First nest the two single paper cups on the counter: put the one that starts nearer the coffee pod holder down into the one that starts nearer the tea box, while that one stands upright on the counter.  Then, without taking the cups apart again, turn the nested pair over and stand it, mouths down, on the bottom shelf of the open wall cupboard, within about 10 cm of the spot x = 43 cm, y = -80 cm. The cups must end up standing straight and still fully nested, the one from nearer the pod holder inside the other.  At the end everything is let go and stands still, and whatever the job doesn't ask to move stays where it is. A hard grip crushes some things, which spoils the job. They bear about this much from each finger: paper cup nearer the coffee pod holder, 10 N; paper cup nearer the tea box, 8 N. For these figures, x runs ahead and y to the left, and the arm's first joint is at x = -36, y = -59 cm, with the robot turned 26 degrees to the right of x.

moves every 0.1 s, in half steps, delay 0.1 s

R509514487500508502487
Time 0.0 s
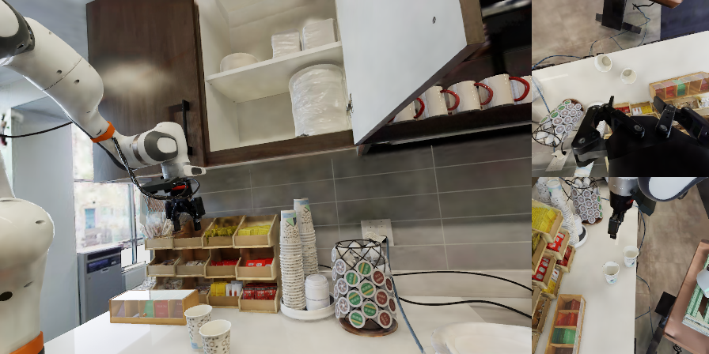C496 R436524462508599511414502550087e382424351

R517528477501516506487
R529546460502522508488
R541558449502524510500
R538552454502522508500
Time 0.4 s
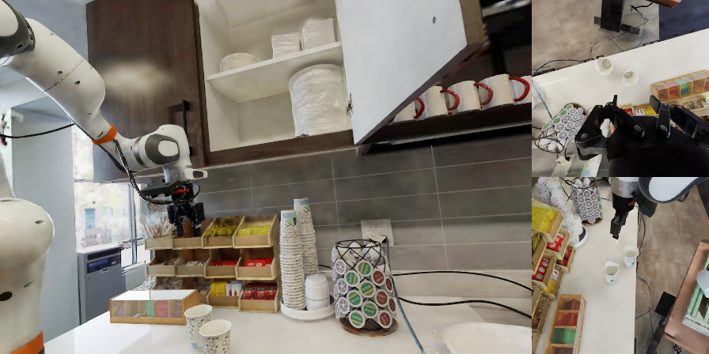C496 R438528458507599510417500555074e383424351

R538554454504522507500
R538556452504522507500
R535550456504520507500
R538554452504520507500
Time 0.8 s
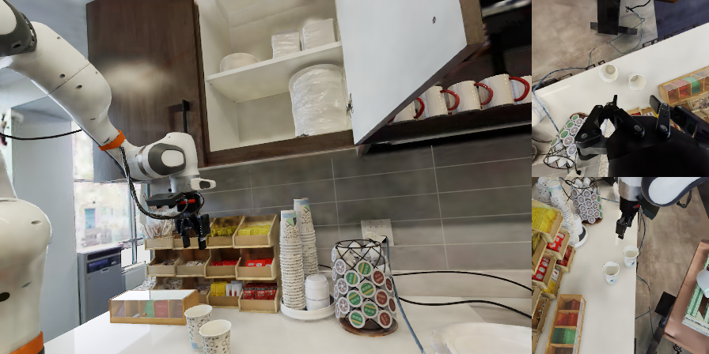C496 R444537451504599510423497563074e384424351

R539556449504520507500
R536552454503518505500
R538556452503518505500
R541558451504518507500
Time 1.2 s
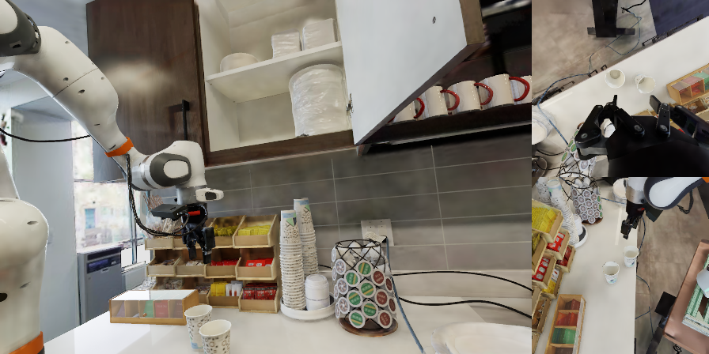C496 R449545443502599510430494571074e386424353

R538552454504516507500
R540558453504516507500
R540562453502518508500
R535558458501516506500
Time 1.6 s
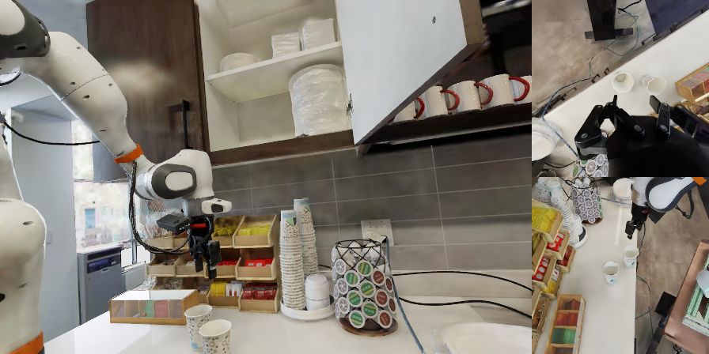C496 R455554436500599511437491577074e390423355

R534566461501516506500
R533574465504516507500
R530570470503516505500
R525570475501516506500
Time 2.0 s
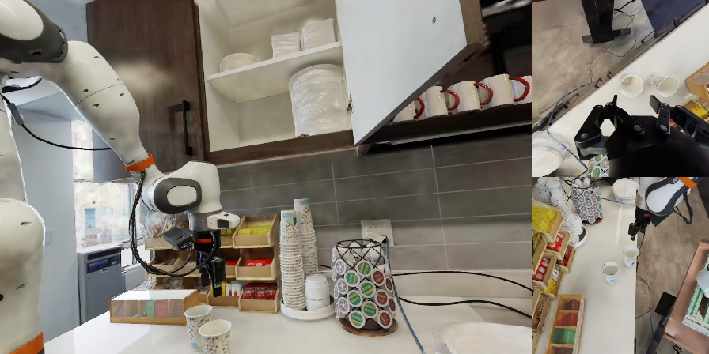C496 R459563431498599512444489582074e396424360

R520562483501514506500
R516556490501512506500
R515546492501510504500
R516532496502508501500
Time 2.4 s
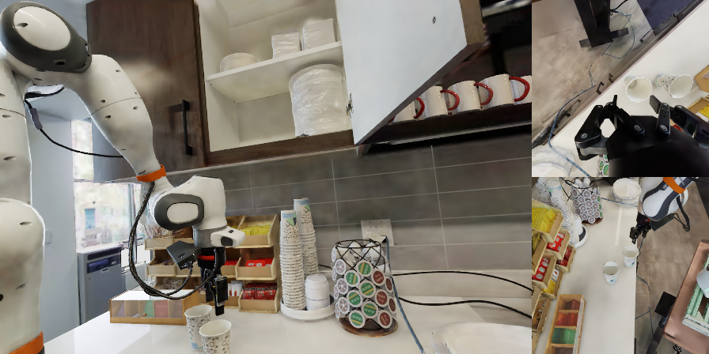C496 R460572428495599513451487586074e402425366

R513524503502508501500
R512520505503508503500
R510518508503508503500
R511520510503506503500
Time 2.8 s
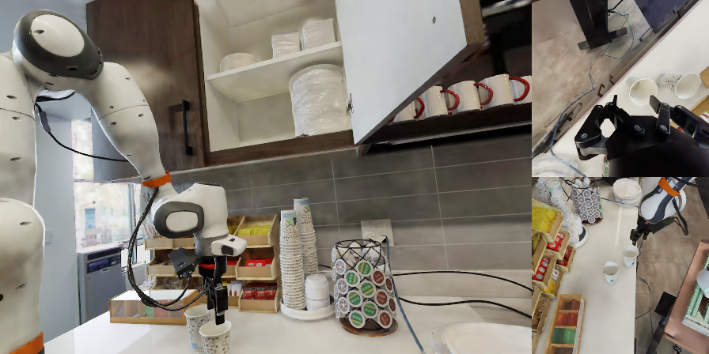C496 R461577427495599513455486588074e405426370

R511520510502506501500
R511520510502506501500
R509516510
R509510510
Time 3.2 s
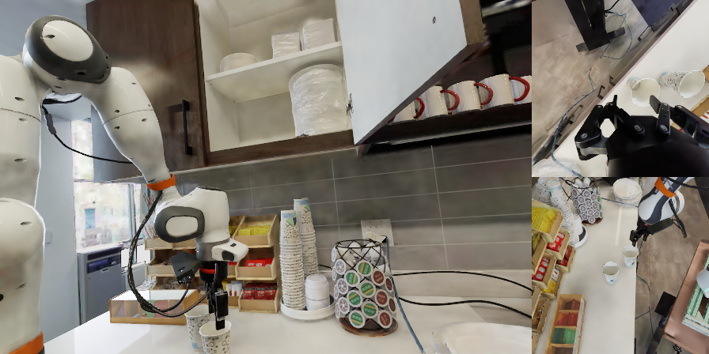C496 R461579426494599514459485590074e407427372

R507506511
R507502513
R507500511
R507500511
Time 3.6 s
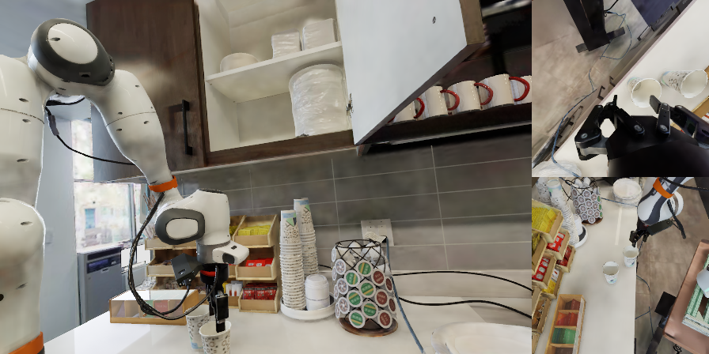C496 R461581426494599513460485590074e408427373

R507500511
R504500509
R504500507
hold
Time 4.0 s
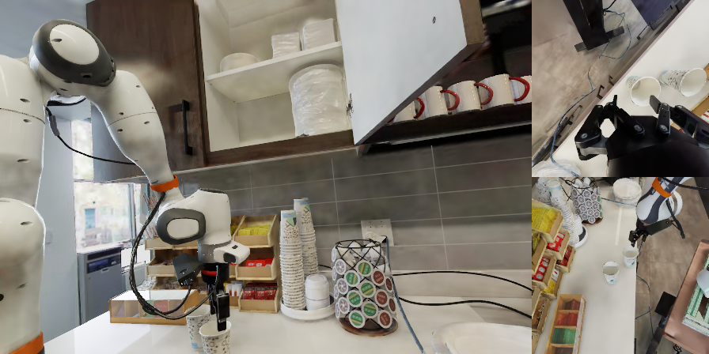C496 R462580428494599514459484590074e408427374

hold
hold
hold
hold
R498514500500502500460
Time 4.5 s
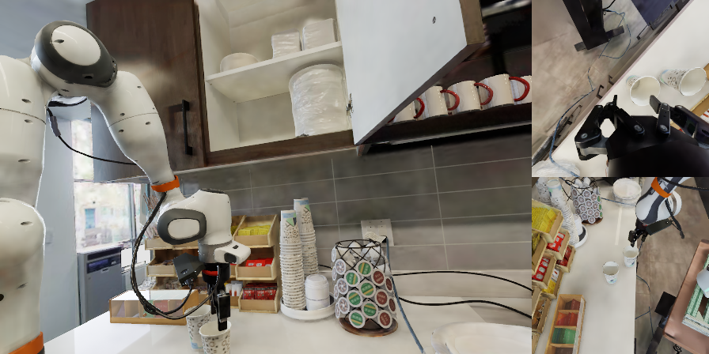C496 R462581428494599514459484590074e409428374

R499528502500502500460
R497540503498500500460
R497546505498500500460
R499542506498500500464
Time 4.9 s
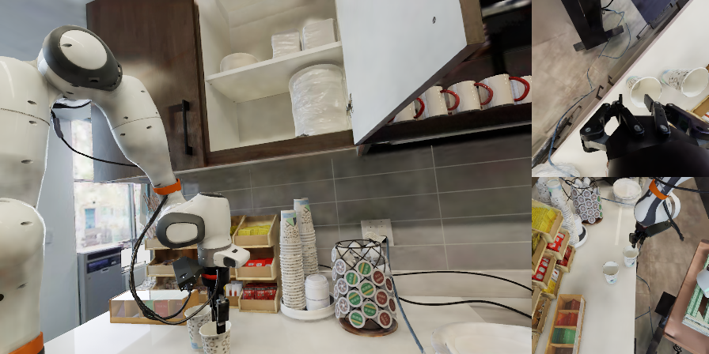C496 R461584428494599515460484590048e410429377

R501536506498500500474
R503528505500500500483
R505524503500500500492
R505522503
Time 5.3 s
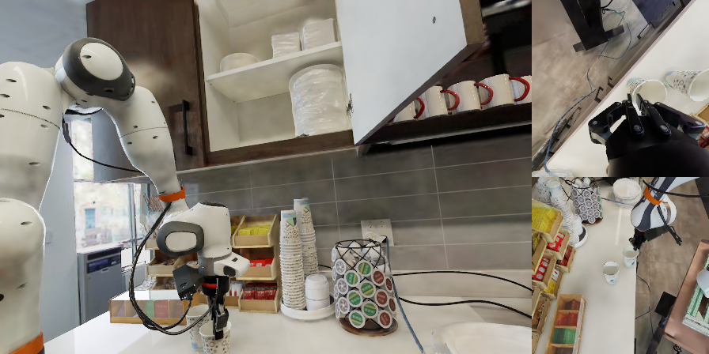C496 R461589429494599514460485590017e414431382

R504520501
R504520501
R506514499
R508508498
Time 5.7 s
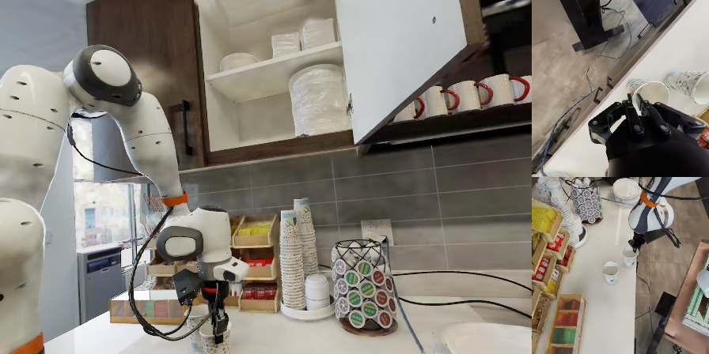C496 R460592430494599514460485590017e416433384

R508504498
R508500498
R505500497
R505500497
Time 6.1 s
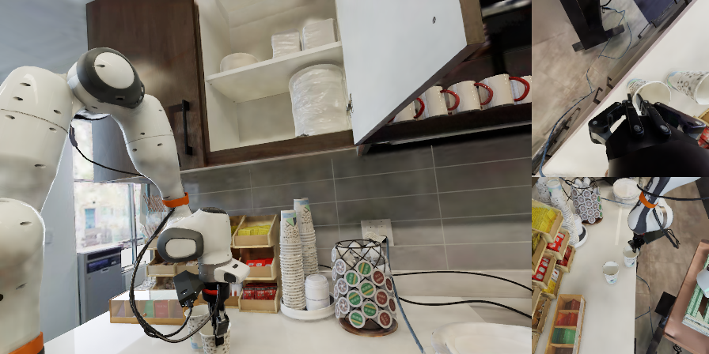C496 R461593430494599514460485590017e417433385

R505500497
R503500497
hold
hold
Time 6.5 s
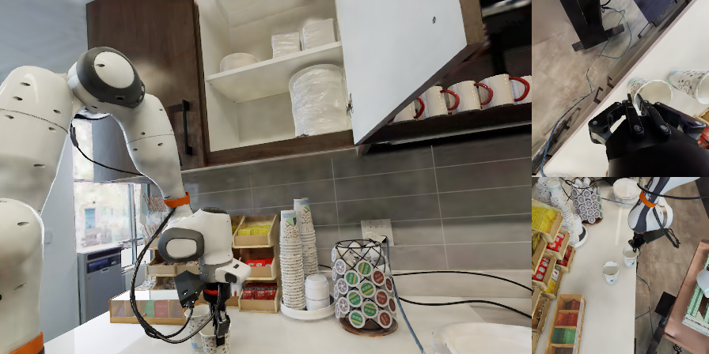C496 R461593430494599514460485590017e417433385

hold
hold
R500500500500500500489
R500500500500500500489
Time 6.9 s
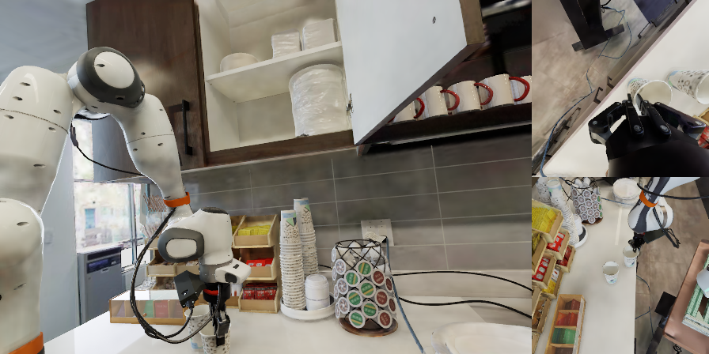C496 R461593430494599514460484590016e417433385

R500500500500500500491
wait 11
R500490500
R500480500
R500460500
R498440499
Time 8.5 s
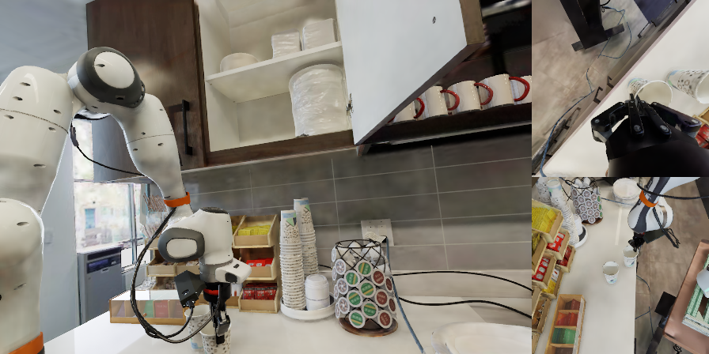C496 R462592430494599514460485590006e417433384

R493414498
R487394497
R480372493
R474358488
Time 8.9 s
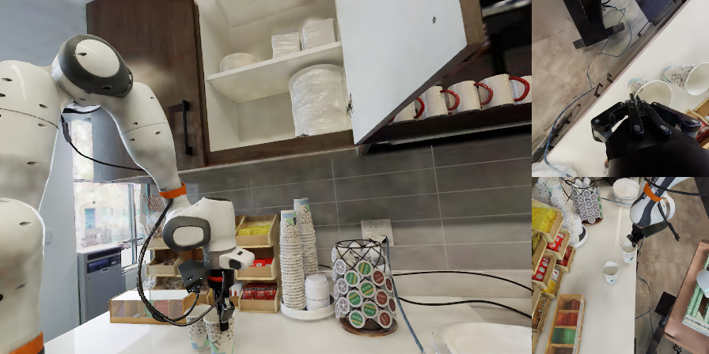C496 R465583431495599514459485590006e412430378

R462356497
R452358508
R440392525
R432426541
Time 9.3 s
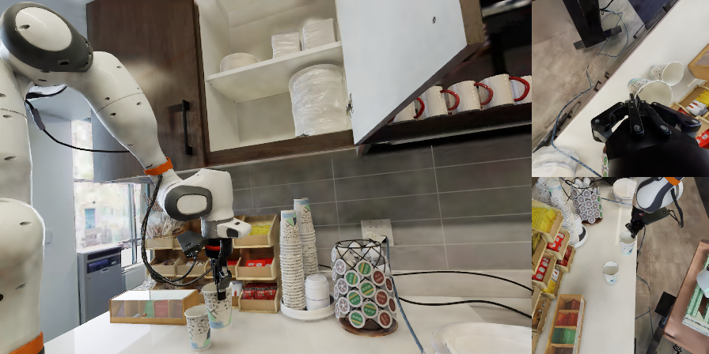C496 R463564435494599516459483590006e401425366

R433456545
R433480554495502503500
R436490559495502503500
R447494554495502503500
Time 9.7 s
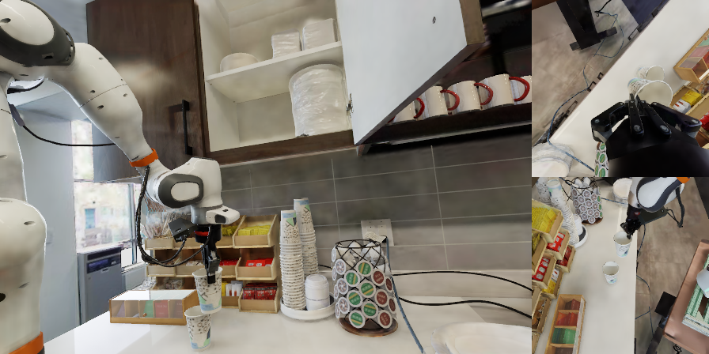C496 R455557443495598517459482589006e395424362

R451496559495502503500
R455500558495504503500
R461502551494504501500
R466506545494504501500
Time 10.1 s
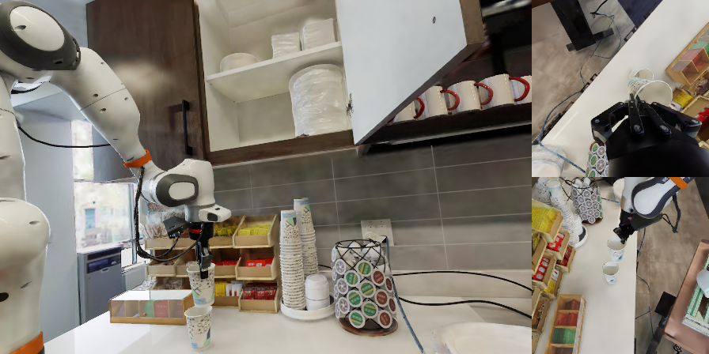C496 R448556452494598517458482589006e395424364

R472508538494504501500
R477510532494502501500
R482510527
R488508517
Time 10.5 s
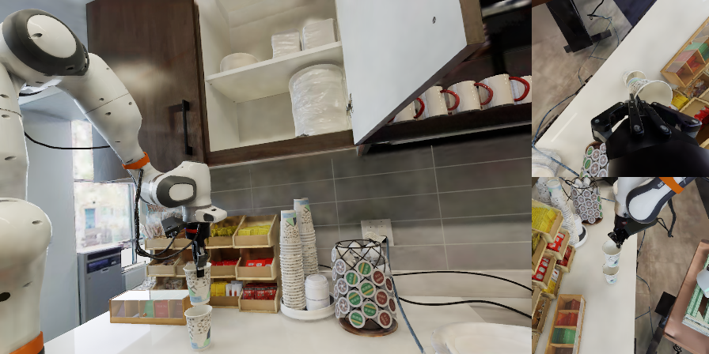C496 R444557458493598516459482589006e396424367

R489510513
R490512511
R490516511
R491518513
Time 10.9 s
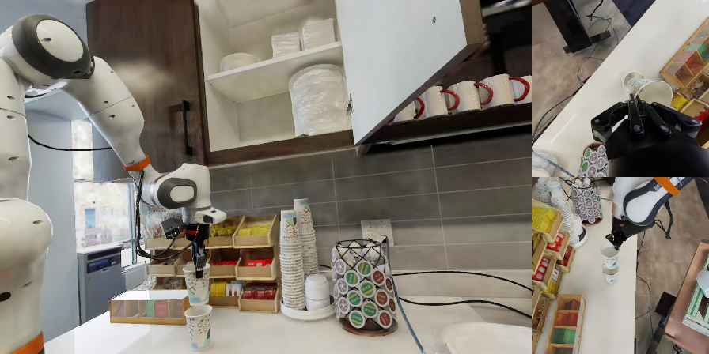C496 R443558460492598516458483589006e397425369

R491518513
R492514510
R494508508
R495504505
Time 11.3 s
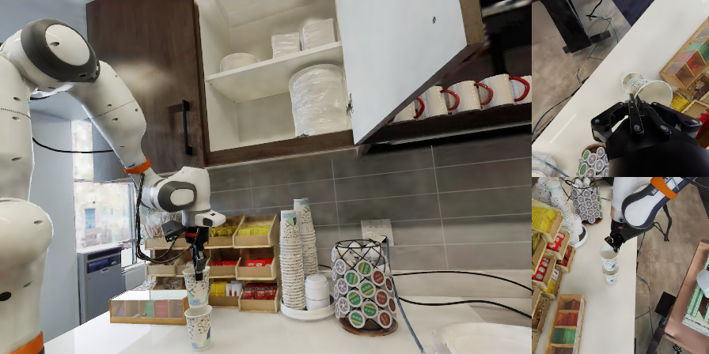C496 R442560462492599515458483589006e399425371

R495502503
R496500501
R494502501
R496502501
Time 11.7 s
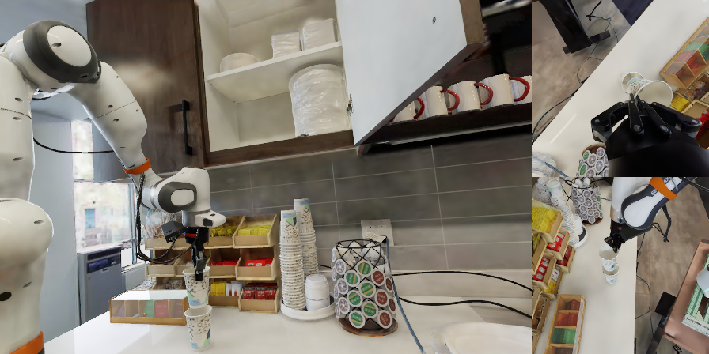C496 R442560462493599515459483590006e399425372

hold
hold
hold
hold
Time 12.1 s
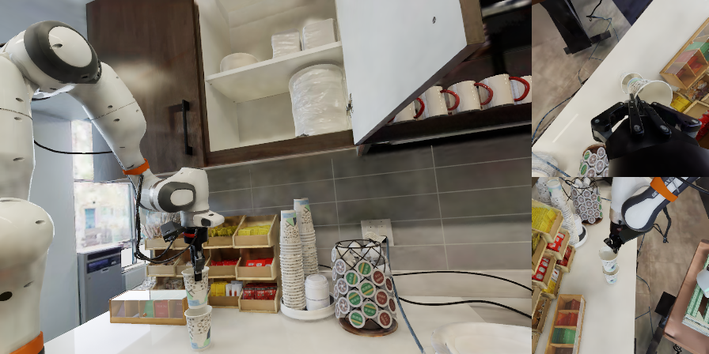C496 R441561462493599514459484590006e399425372

hold
hold
hold
hold
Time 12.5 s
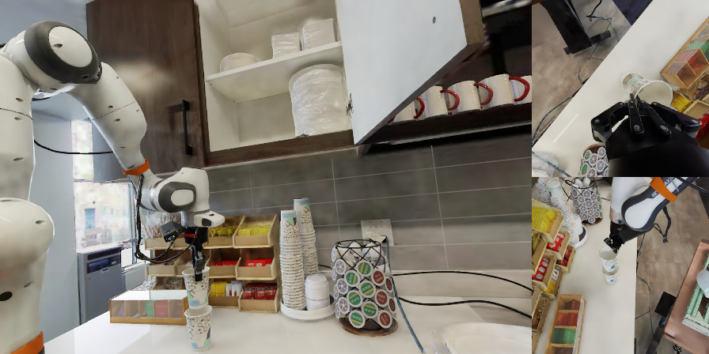C496 R441561462493599514460484590006e399426372

hold
R500518500
R500538500
R500564500
R500582498
R497588497
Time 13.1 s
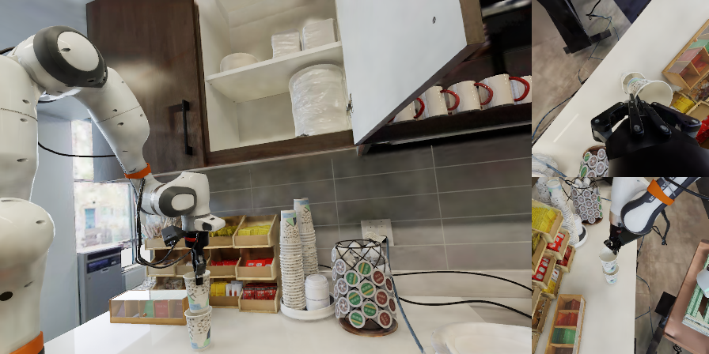C496 R442565462494599514460485590006e401427375

R495582495
R495566497
R495552497
R496540499
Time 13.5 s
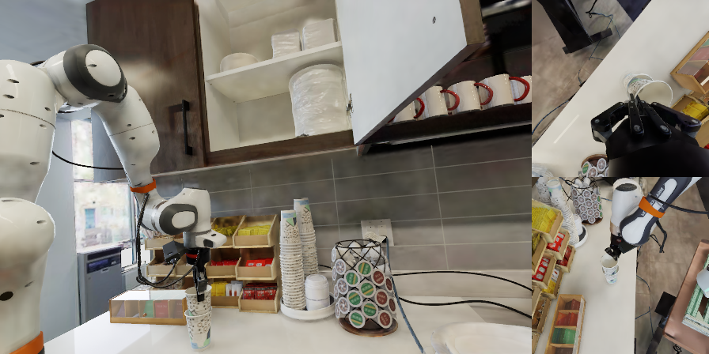C496 R442577462494599513460486591006e406430383

R494530501
R495524503
R495518505
R495516505
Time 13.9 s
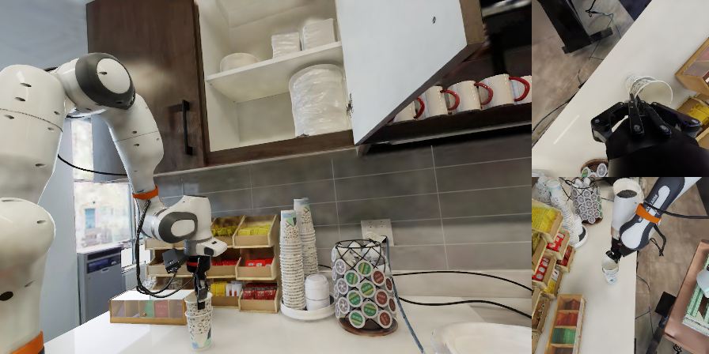C496 R442582461494599513460486591006e409432387

R495516505
R495518505
R495514503
R495510503
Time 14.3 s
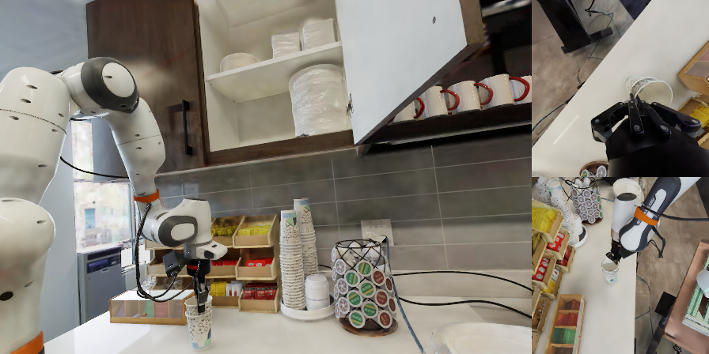C496 R442585461494599513460486591006e410433389

R497504503
R497500505
R497498503
R497498503
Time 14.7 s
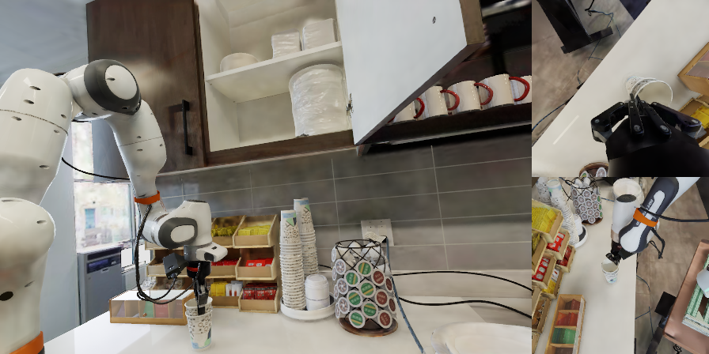C496 R442586462494599513460486590006e410434390

hold
hold
hold
hold
